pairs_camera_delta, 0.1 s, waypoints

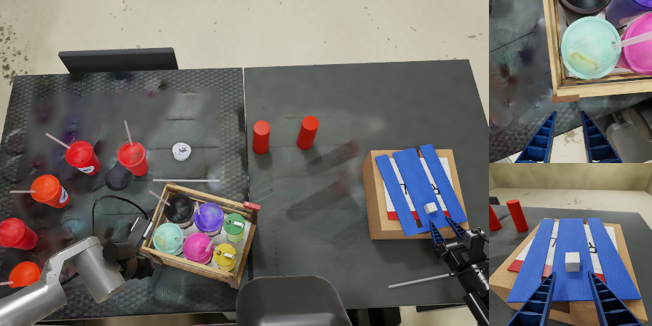R 541 165 1170, -22 -70 68, 97 -22 9, 43. L -273 260 1115, 9 15 98, 94 32 -13, 31. Camera 1308, -1 -38 -92

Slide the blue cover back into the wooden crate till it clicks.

R: position x=+0 y=+0 z=+0 rotation rx=+0.0 ry=-0.1 rz=+0.0 grip=+2 | L: position x=+0 y=+8 z=+12 rotation rx=+0.4 ry=-1.3 rz=-3.8 grip=+1
